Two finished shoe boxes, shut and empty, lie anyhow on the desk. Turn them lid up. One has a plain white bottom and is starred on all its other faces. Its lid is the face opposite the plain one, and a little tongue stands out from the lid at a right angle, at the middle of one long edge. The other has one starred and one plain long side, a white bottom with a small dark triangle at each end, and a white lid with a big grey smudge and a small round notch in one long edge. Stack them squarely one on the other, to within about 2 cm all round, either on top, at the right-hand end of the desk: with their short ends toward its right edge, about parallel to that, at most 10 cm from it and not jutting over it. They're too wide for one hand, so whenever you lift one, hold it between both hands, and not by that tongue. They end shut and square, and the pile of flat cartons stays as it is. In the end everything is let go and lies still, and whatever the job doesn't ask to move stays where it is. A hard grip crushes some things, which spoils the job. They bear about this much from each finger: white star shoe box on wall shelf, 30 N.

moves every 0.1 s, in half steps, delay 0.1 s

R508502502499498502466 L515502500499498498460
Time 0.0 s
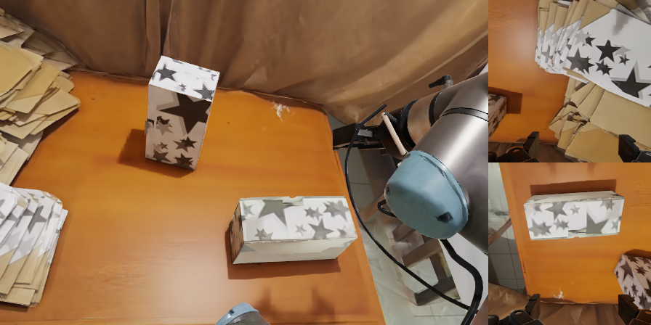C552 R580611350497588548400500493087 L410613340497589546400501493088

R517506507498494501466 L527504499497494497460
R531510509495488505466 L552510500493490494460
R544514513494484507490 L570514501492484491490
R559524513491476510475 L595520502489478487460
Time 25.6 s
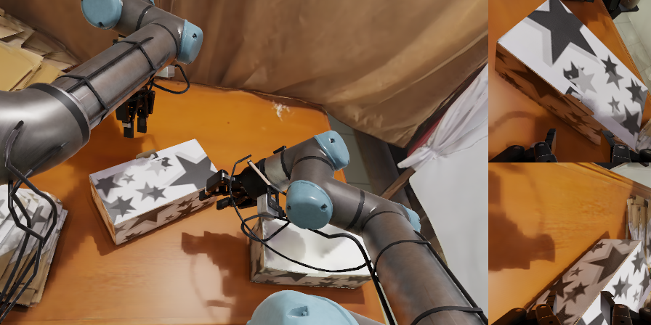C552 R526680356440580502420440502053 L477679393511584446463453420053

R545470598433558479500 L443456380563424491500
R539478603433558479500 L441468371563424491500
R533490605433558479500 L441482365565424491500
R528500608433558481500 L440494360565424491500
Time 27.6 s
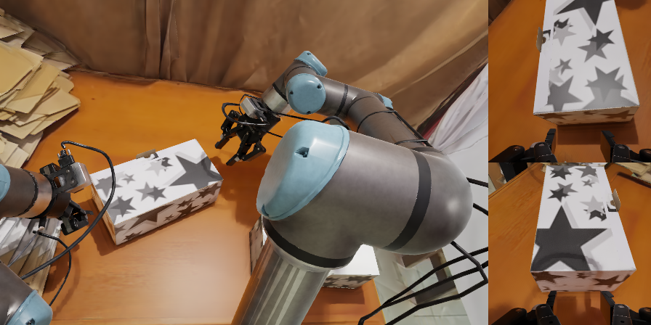C552 R533686392451582471447499585053 L459685348526586544550527418053

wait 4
R499512502 L501512498
R495526503 L501526498
R493542502 L503544497502498501500
R489554501 L505558497
R484560499498498499500 L509566498
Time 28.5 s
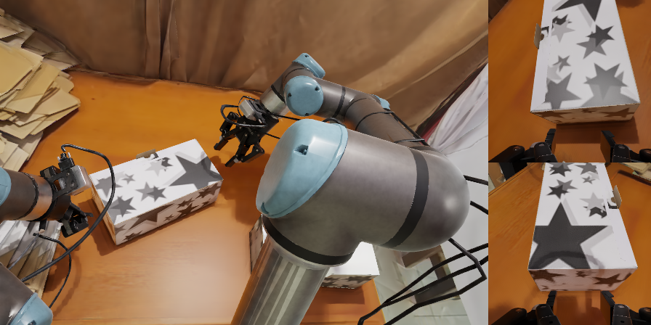C552 R533689392451582470447499585053 L458688348526586544550527418053

R480564498 L513568499502496501500
R475558493 L518562503
R472550490 L523554507
R471538485 L526540512
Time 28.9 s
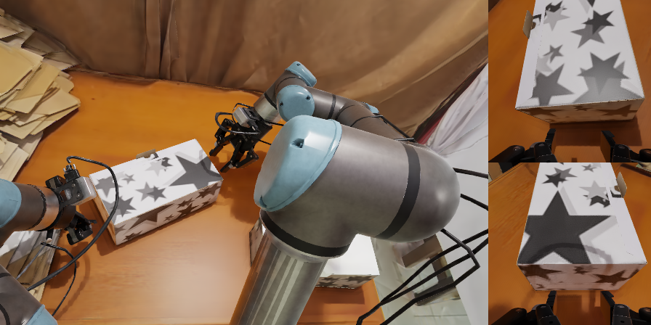C552 R531696392452582470446500584053 L460695348525586545551528419053

R469526483 L529528515
R471516484 L527518514
R475508485 L525508515
R482504491 L518504511
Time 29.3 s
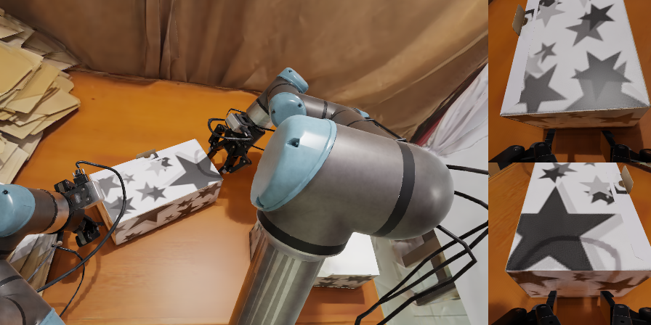C552 R527700390452582469446500584053 L463699349525586545551528419053

R489500495 L512502508
R493492496 L507494504
R496488499 L505488504
R497480497 L504480501
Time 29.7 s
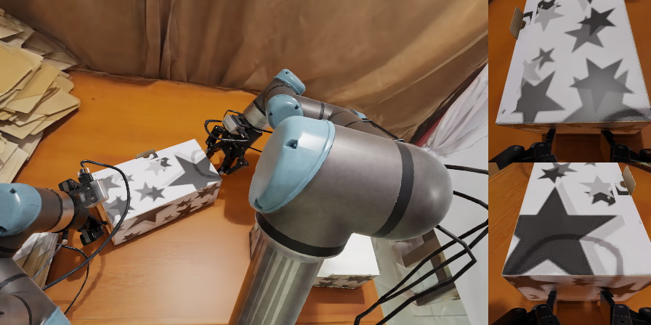C552 R526700389452582469446500584053 L464700350524586545552528419053

R497474497 L504474501
R497470497 L506470502
R496470499 L506470502
R496478499 L506478502
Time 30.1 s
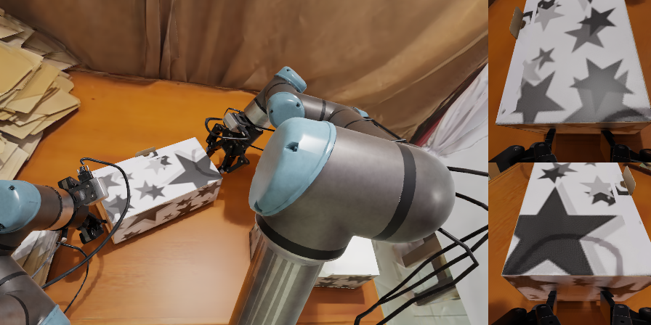C552 R526698389452582469446500584053 L464697350524586545552528419053

R496484499 L506484502
R496490499 L506490502
R496492499 L506492502
R496494499 L506494502
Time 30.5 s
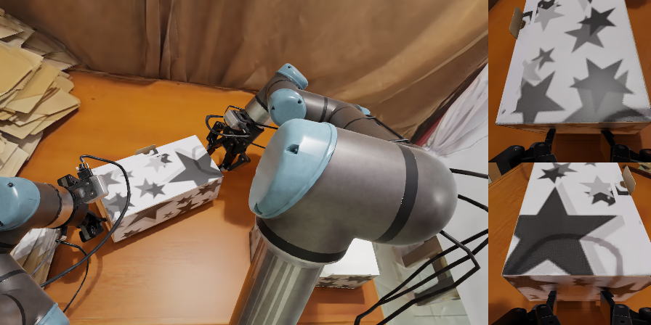C552 R526696389452582469446500584053 L464696350524586545552528419053

R496496499 L506496502
R496496499 L506496502
R496496499 L503496503
R496496499 L503496503
R496496499 L503496503
R497496497 L504496501
R497498497 L504496501
R497498497 L506498502
R497498497 L506498502
R497498497 L506498502
R497490497 L504490501
R496482499 L504482501
R497468497 L504468501
R496456499 L506456502
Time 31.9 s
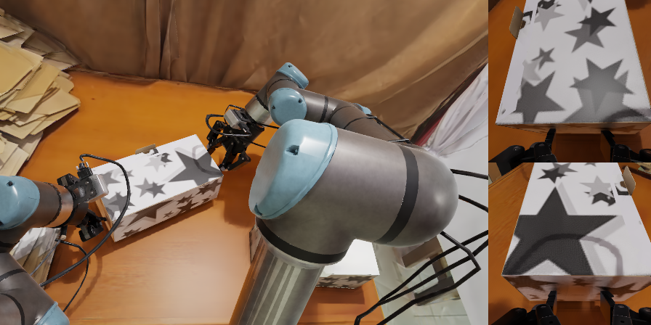C552 R526695389452582469446500584053 L464695350524586545552528419053

R501442498 L508442502
R504432495 L510432501
R515422490500502500500 L519420499
R525414484500504500500 L528412498501504498500
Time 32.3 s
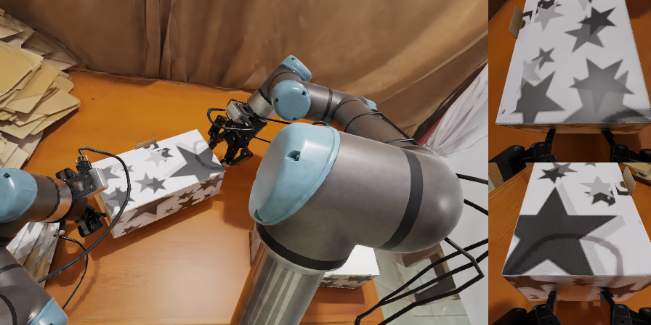C552 R526689389452582469446500584053 L464689350524586545552528419053

R544408475499508502500 L543406494501508498500
R559406469499510502500 L557404491501510498500
R580406458499512502500 L574404488501514496500
R595408450499514502500 L585406485501516496500
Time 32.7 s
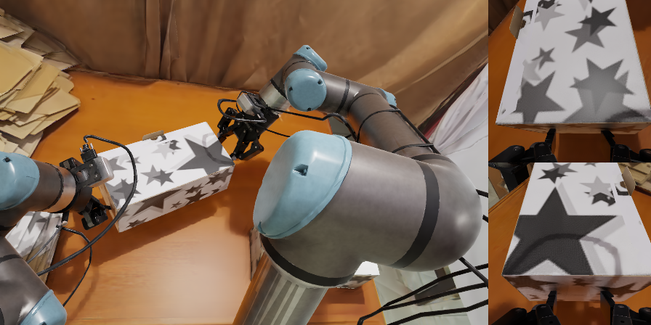C552 R531679387451582471449500586053 L468679349525586544550528418053

R613416441500518500500 L601414483503518497500
R627422434500520500500 L612420480503520497500
R637432427500522500500 L623430479504522495500
R645440423500522500500 L631436479504524495500
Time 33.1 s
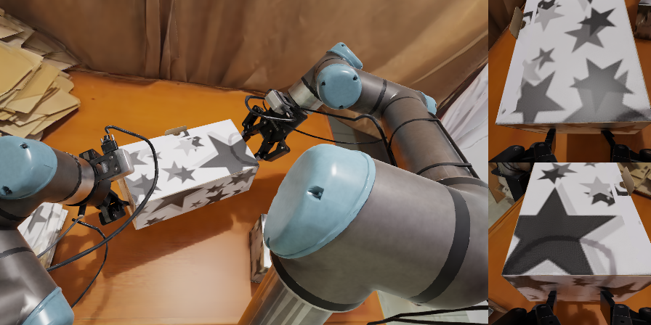C552 R544669381449582474454500589053 L479669348529585543544528415053

R650450420499522502500 L637448479502526492500
R652460419499524502500 L640456477502526492500
R655470417499524502500 L644468477502528492500
R655478415499524502500 L646474477502528492500
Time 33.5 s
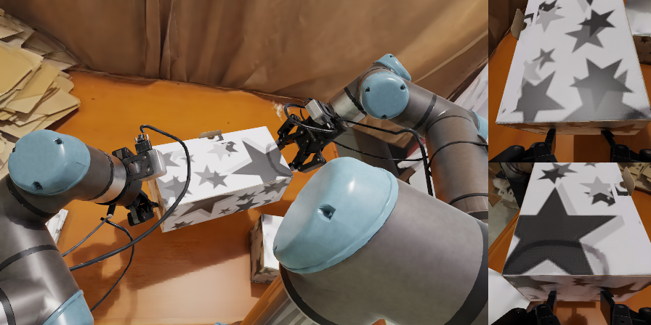C552 R563662372447582479463500593053 L495662345535584541536528411053

R658486414500524500500 L648484476502528492500
R658492414500524500500 L650490476503528490500
R658496414500526500500 L652496477503528490500
R656500413500526500500 L655498475503528490500
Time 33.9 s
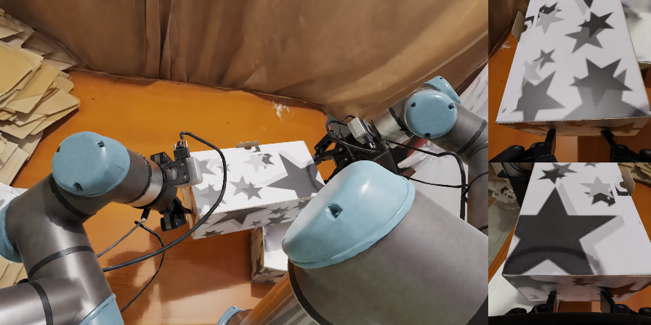C552 R582660362445582485473500596053 L512660343542583537526528408053

R654504413499526502500 L654502477503528490500
R652506412499524502500 L653504475502528492500
R644508416499524502500 L648506478500526492500
R639510419499522502500 L644508477500526492500
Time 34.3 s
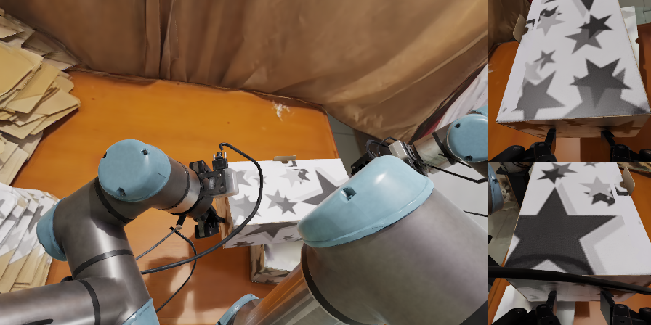C552 R601661353444582491483500599053 L529661340549581532517528405053

R628512424499522502500 L633510480500524494500
R620514430499520502500 L626512480500522494500
R605520438499518502500 L613516482502520494500
R595522444499516502500 L604520484501518496500
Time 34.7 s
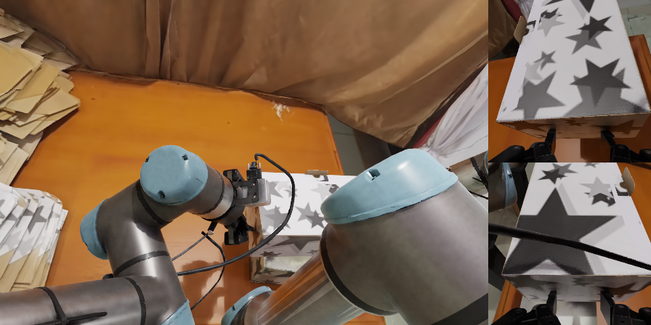C552 R618662344443582496492500600053 L545662338553580527508527404053

R568536459500512500500 L579532487501514496500
R544548471500508500500 L555544491501510498500
R523554484 L533548493501506498500
R509554490 L521548493
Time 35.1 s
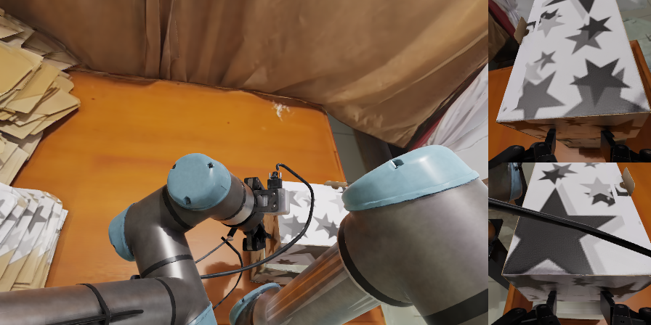C552 R627666338443582499497500600053 L554666337556579525503528404053

R502546494 L512542495
R497538497 L510534494
R496526499 L507522496
R494516498 L507512496
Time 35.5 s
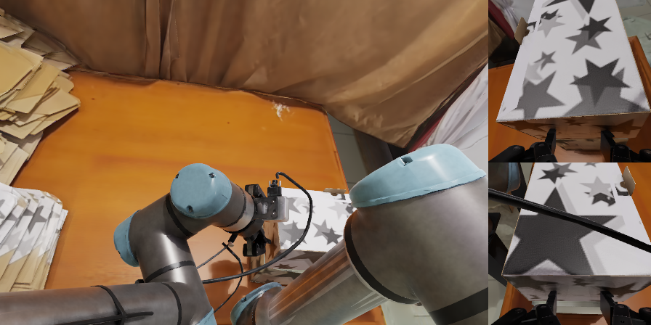C552 R628671338444583499498500600053 L556672336556579524502528404053

R494510498 L505506495
R494506498 L505502497
R494504498 L505500497
R494502498 L505500497
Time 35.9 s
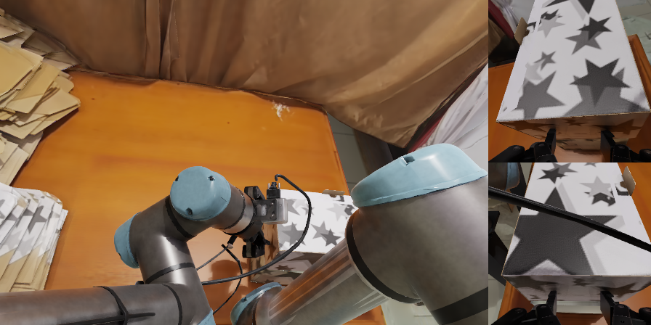C552 R629673338444583499498500600053 L556673336556579524502528404053

R494502498 L505498497
R494502498 L505498497
R494502498 L505498497
R494502498 L505498497
R494502498 L505498495
R494502498 L505498495
R494500498 L505498495
R504500499499500502534 L495498496499500498534
R517500499499500502534 L483498495499500498534
R532488499499500502534 L466486495499500498534
R549476502499500502534 L452476493500500500534
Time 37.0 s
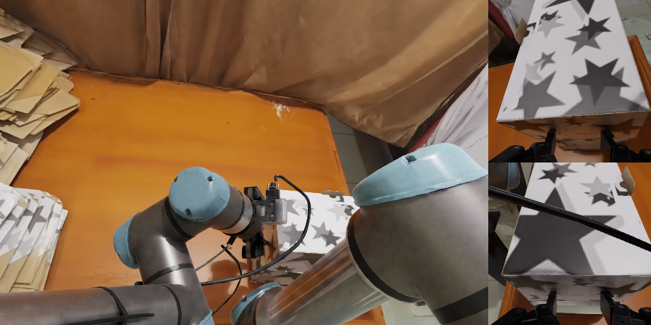C552 R629673337443582499498500600058 L555673336557579524502528404060

R560446500500500500525 L440448491500500500522
R566422500500500500510 L435424488500500500507
R566396500 L435398486
R565378500 L436380484
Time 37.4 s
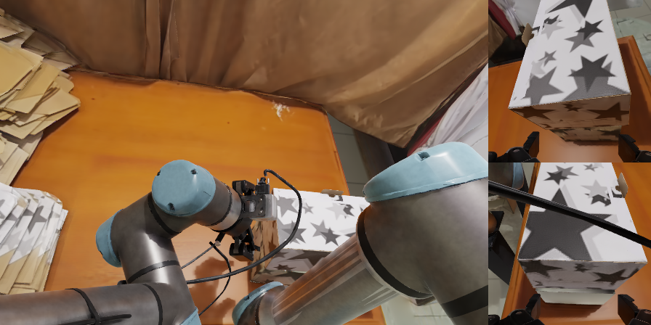C552 R635668338443582499498500600087 L549668335557579524502528404087

R554378499 L444380486
R546382501 L453382489
R535402500 L465400492
R527418499 L473418492
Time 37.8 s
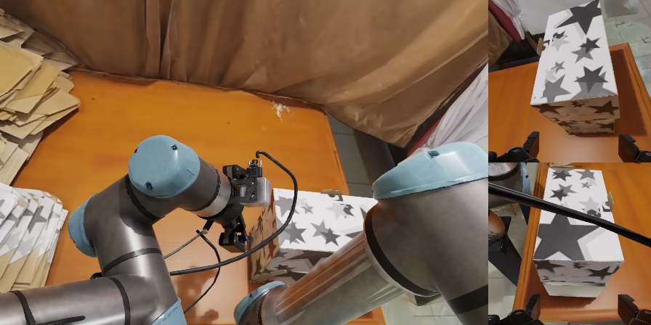C552 R642653338443582499498500600087 L542654333557579524502527404087

R517444499 L483444495
R511466499 L488464497
R506482500 L494480498
R504490499 L498490499
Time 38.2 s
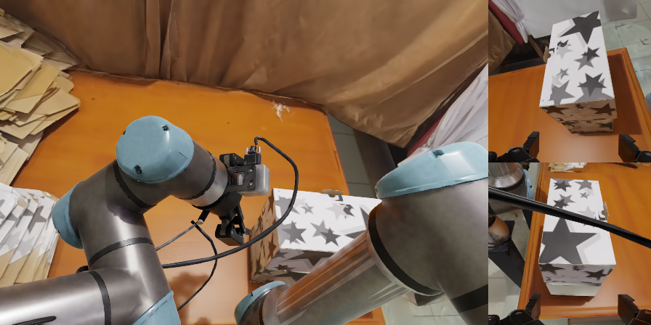C552 R644646338443582499498500600087 L540646333557579524502527404087

R502496499 L500494500
hold
hold
hold
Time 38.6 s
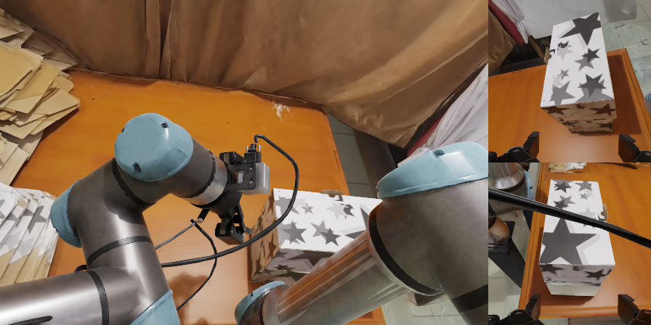C552 R645645338443582499498500600087 L539645333557579524502528404087

hold
hold
hold
hold
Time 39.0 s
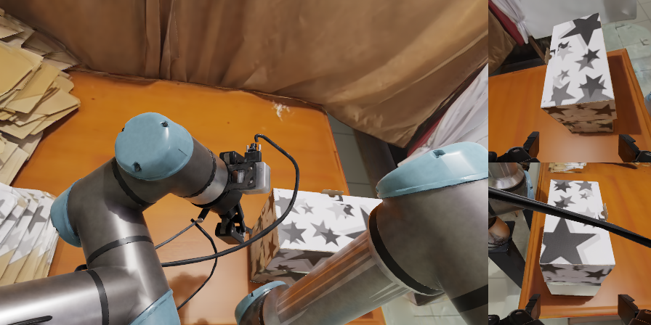C552 R645645338443582499498500600087 L539645333557579524502528404087

hold
hold
hold
hold
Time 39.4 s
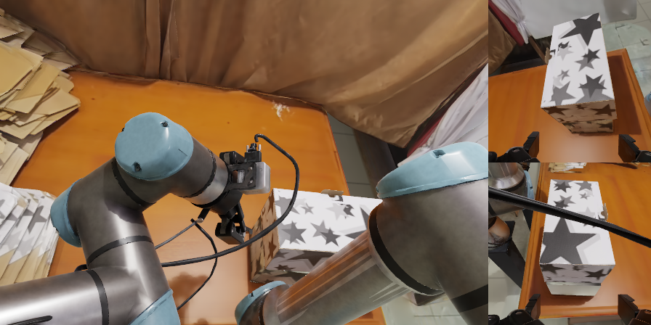C552 R645645338443582499498500600087 L539645333557579524502528404087

hold
hold
hold
hold
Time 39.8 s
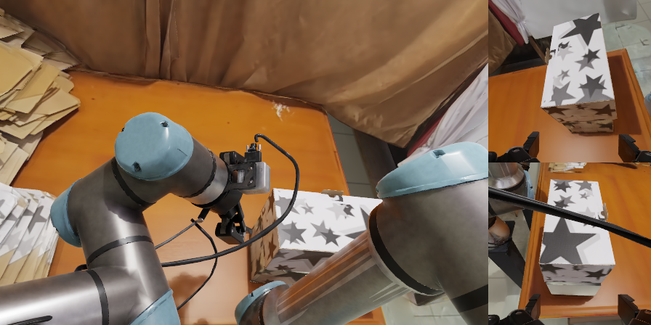C552 R645645338443582499498500600087 L539645333557579524502528404087

done
